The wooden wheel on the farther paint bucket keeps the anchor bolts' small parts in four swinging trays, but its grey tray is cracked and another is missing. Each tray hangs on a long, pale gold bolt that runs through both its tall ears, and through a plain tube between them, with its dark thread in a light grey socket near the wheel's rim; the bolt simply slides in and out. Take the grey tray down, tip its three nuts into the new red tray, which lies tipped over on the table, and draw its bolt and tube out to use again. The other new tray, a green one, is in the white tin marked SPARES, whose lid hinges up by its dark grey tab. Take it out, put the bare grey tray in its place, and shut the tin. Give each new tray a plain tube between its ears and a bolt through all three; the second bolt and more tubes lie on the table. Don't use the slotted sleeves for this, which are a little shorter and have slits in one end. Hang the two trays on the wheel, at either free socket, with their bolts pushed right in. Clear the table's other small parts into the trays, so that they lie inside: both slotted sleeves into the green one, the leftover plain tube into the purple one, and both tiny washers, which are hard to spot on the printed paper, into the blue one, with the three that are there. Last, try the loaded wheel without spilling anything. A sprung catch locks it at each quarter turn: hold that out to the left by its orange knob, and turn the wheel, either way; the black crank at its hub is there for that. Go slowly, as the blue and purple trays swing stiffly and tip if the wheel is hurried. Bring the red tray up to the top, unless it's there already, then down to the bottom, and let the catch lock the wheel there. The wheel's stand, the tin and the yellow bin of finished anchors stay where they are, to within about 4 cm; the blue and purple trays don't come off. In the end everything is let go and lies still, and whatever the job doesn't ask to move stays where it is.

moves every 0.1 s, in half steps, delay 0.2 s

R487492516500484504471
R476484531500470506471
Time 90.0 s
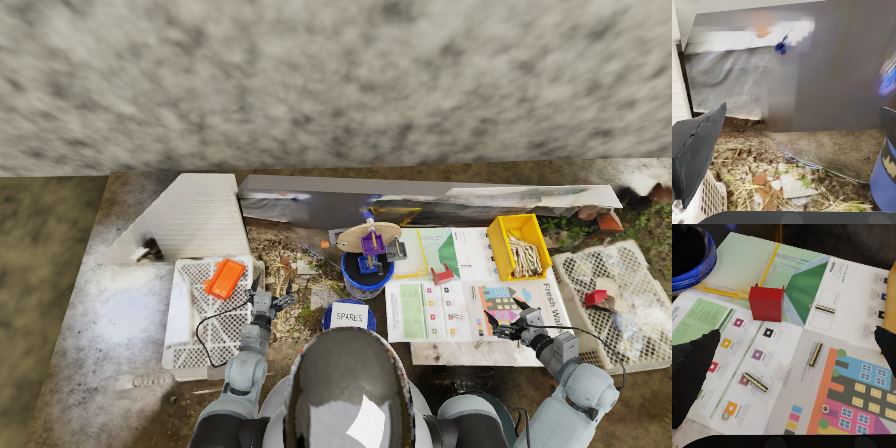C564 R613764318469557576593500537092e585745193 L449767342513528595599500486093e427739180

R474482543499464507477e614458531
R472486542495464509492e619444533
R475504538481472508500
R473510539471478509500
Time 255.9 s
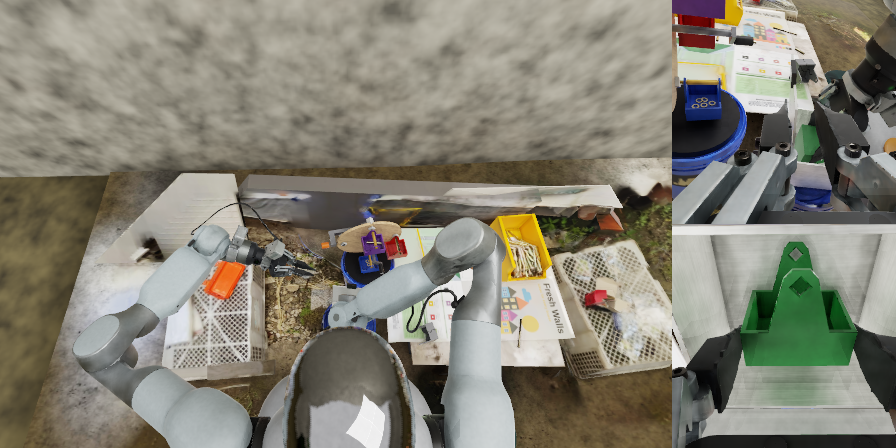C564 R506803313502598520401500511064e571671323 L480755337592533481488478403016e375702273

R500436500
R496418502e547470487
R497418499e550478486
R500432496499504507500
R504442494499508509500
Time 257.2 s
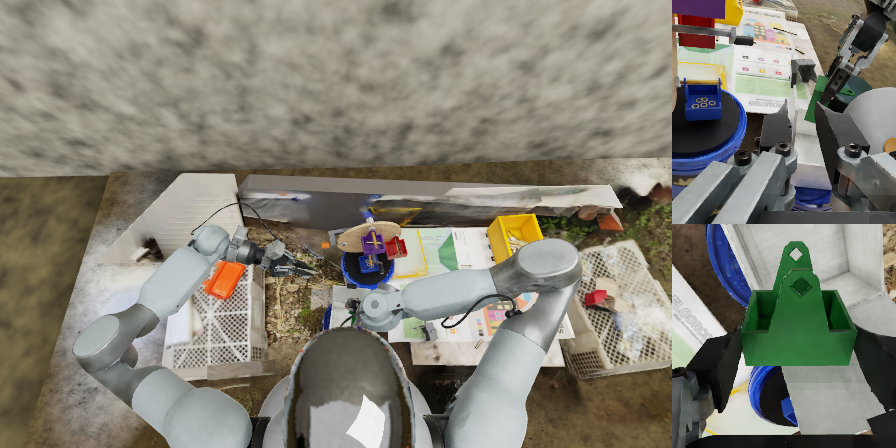C564 R516781313486597519414479546064e609672306 L480755337592533481488478403016e375702273

R531496487496534521500e583540412
R532496489496534521500e578540405
R533498491496534521500
R532498493496534521500
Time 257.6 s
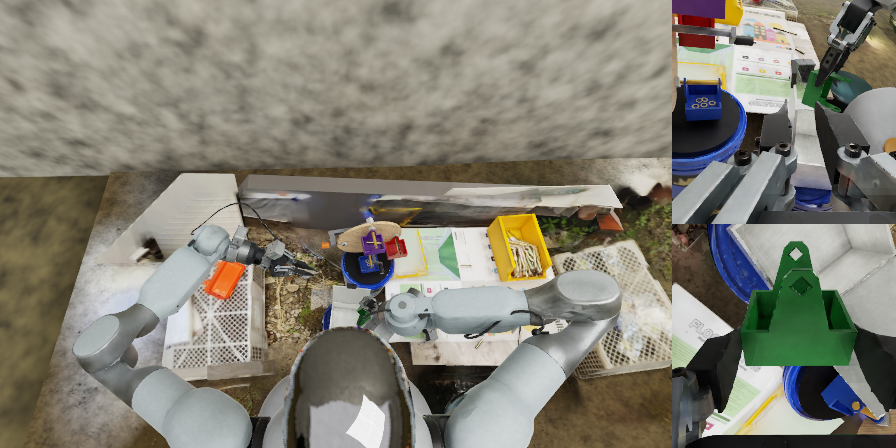C564 R522780312478595521429470564064e623677292 L480755337592533481488478403016e375702273

R533500495496536521500
R533500495495536519500
R532502498496536517500
R529504503496536517500
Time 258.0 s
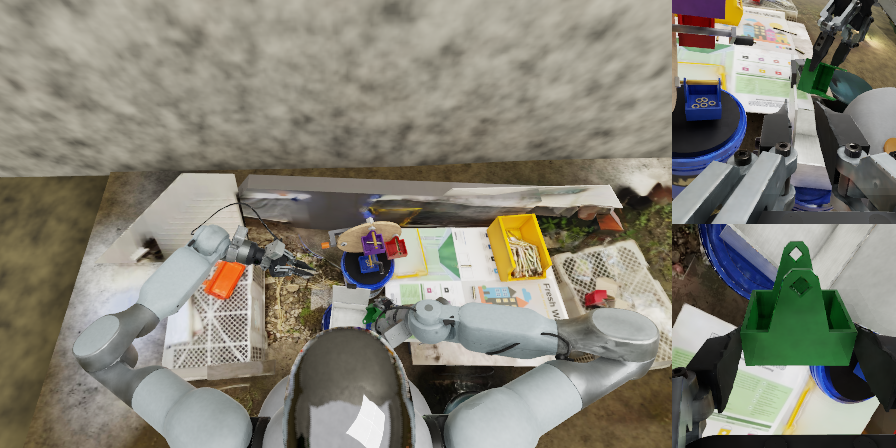C564 R529780312469592526456462582064e635681272 L480755337592533481488478403016e375702273

R529506503496536517500
R533506506496536517500e518502434
R530508505495534515500
R525510507496528512500
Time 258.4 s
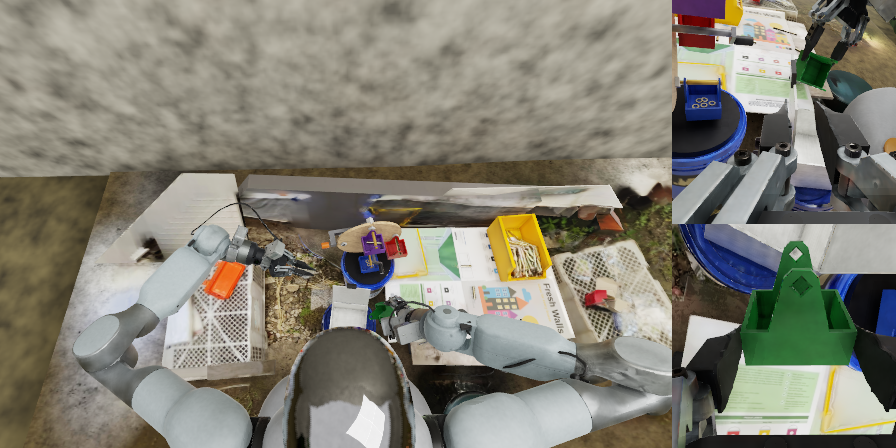C564 R535781313466588532483461590064e639681259 L480755337592533481488478403016e375702273

R519508510497522510500
R516506508499518507500
R514506507498516505500
R510506504497512503500
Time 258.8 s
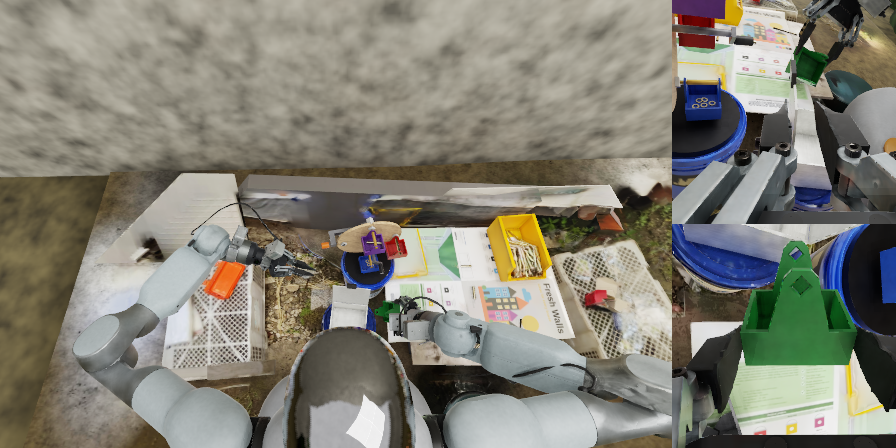C564 R540782315465586536502462592064e641681252 L480755337592533481488478403016e375702273

R509504507499512503500
R509504507500512504500
R510506504498512505500
R508504503499508503500
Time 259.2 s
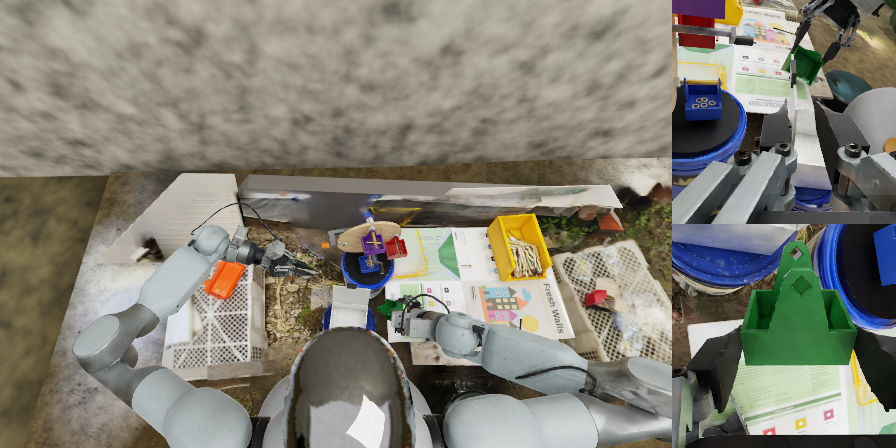C564 R541783316466586538511463592064e641681251 L480755337592533481488478403016e375702273

R503500503
hold
hold
hold
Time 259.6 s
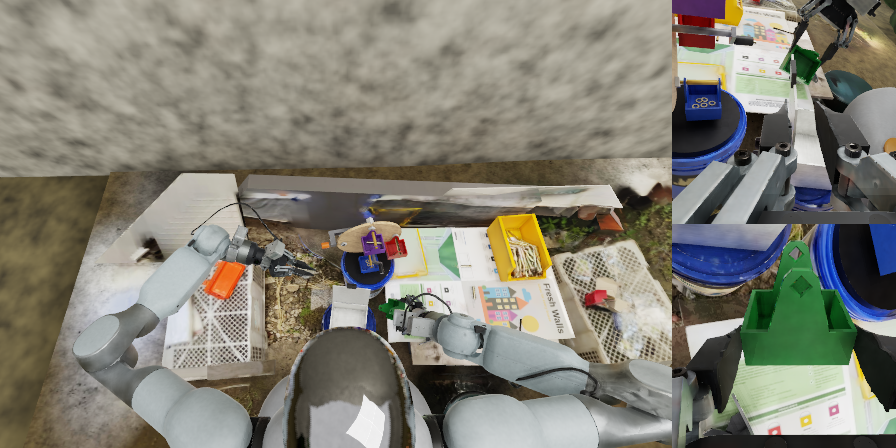C564 R542784316466586539514464592064e641681250 L480755337592533481488478403016e375702273

R510508509498516505500
R522514517495532509500
R532520521493538509500
R531520524494538511500
R530522525494536511500
R529522523496536510500
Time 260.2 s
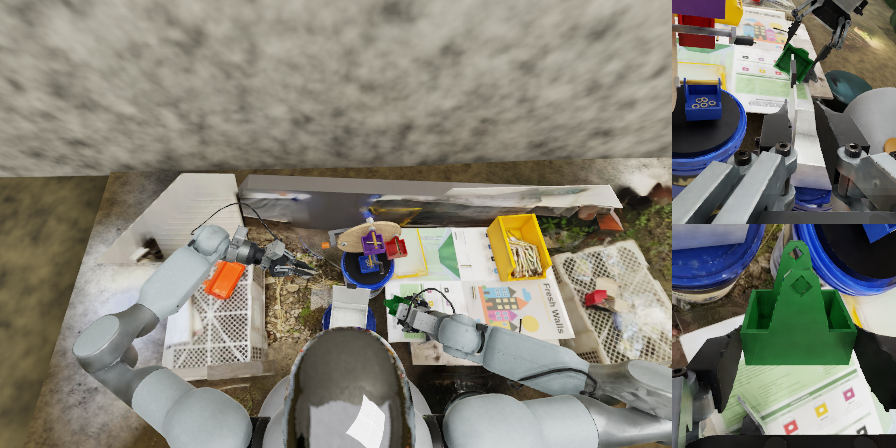C564 R547787320470585543540470587064e641681250 L480755337592533481488478403016e375702273

R527520524496536510500
R526520522494536511500
R528520525494538511500
R528520525494538511500
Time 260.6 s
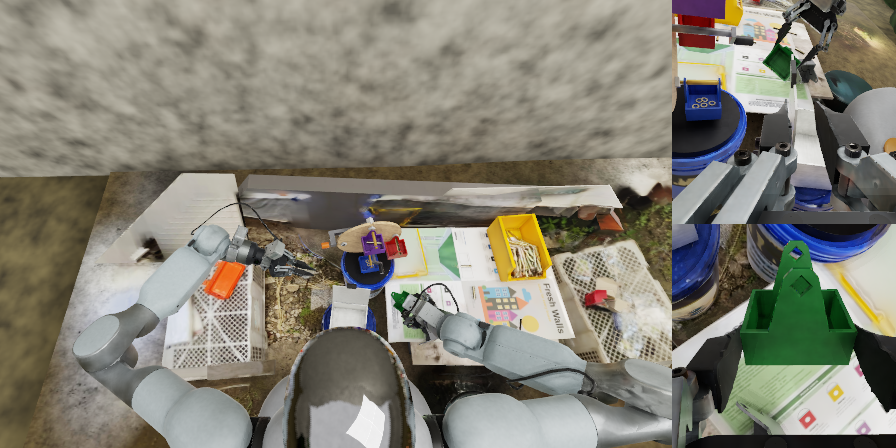C564 R553790325475585547564478574064e641683251 L480755337592533481488478403016e375702273

R527520524496536510500
R528520525496536510500
R527522524494536511500
R528520525496536510500
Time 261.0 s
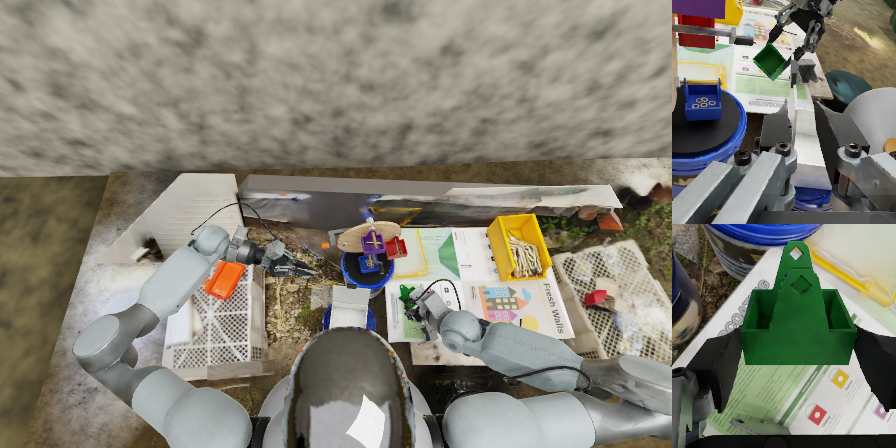C564 R558794329480585549581486557064e641684252 L480755337592533481488478403016e375702273

R528520525496538510500
R527520524494538511500
R524524521495530509500
R521526520496526506500
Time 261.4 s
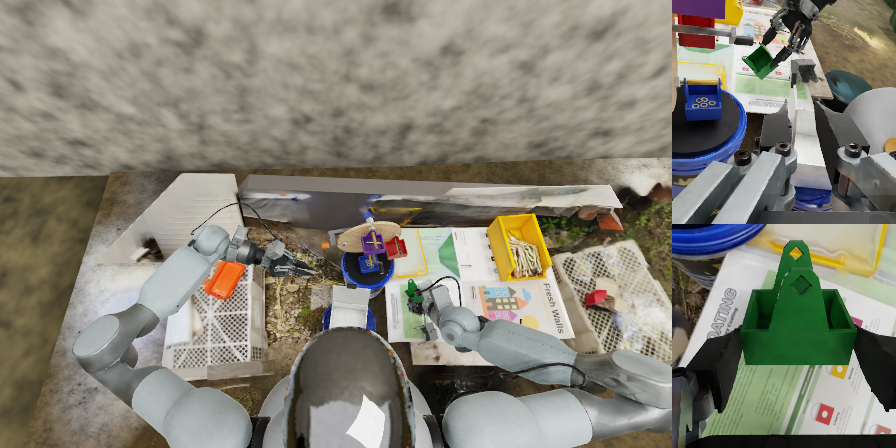C564 R564798334488586550595497530064e640687255 L480755337592533481488478403016e375702273

R513538510497514503500
R503544507e493530509
R501540493e496524502
R502528488
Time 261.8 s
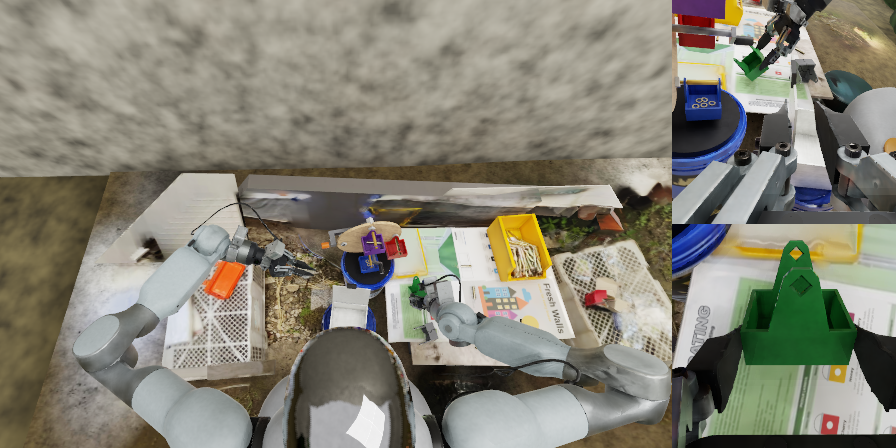C564 R567804336491586550598500519064e639690258 L480755337592533481488478403016e375702273

R502520484
R504522477
R505528470
R505526474
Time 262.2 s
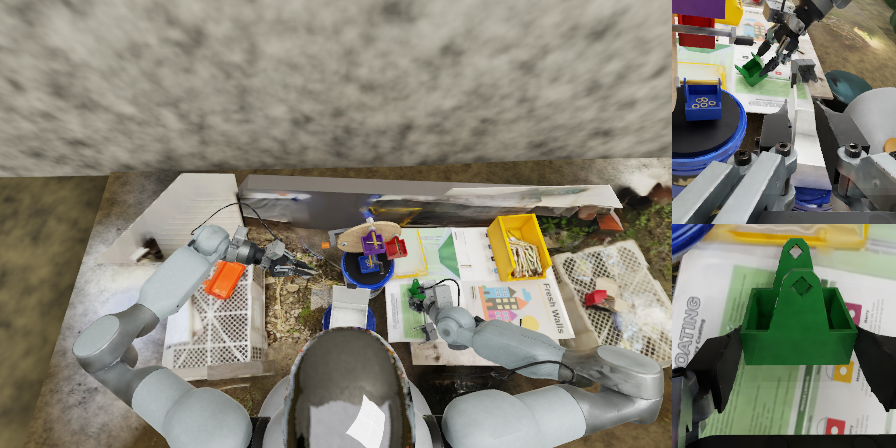C564 R567808335490586551598500519064e639693257 L480755337592533481488478403016e375702273

R505522481
R504514488
R503512490
R501514491
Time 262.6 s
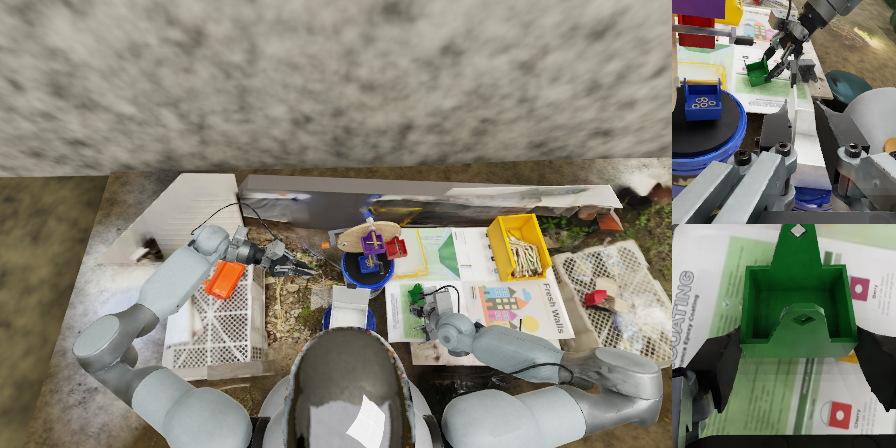C564 R568812331490586550598500519064e638693257 L480755337592533481488478403016e375702273

R503516490
R503516490
R501516491
R501512493
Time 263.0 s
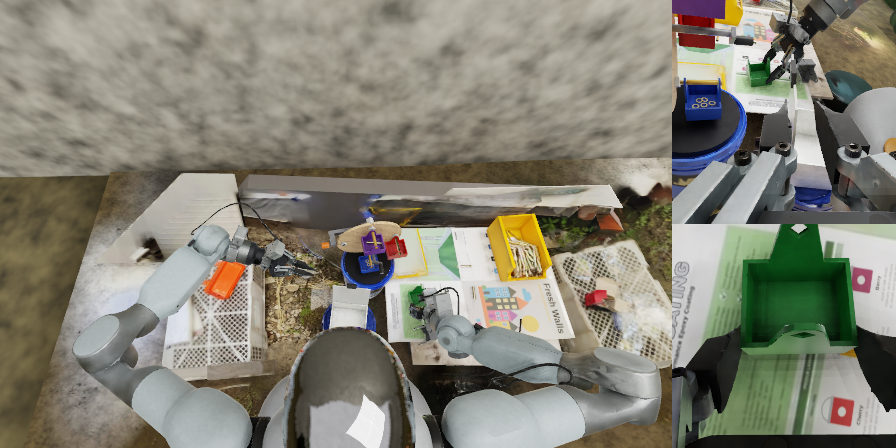C564 R568813330490586550598500519064e638694257 L480755337592533481488478403016e375702273

R500508494
R500506496
R500506496
R500504496
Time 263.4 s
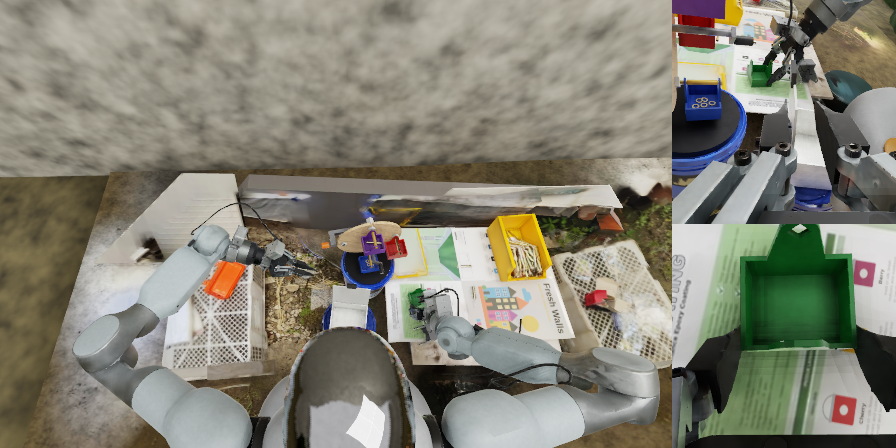C564 R568815330491586550598500519064e638694257 L480755337592533481488478403016e375702273

R500504496
R500504496
R500504496
R500504496
R500504496
R500504496
R500504496
R500504496
R501504497
R501504497
R501502497
R501502497
R501502497
R499502498
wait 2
R499502498500502500514
R499502498500502500511
R499496503501500502509
R499492509
R502492510
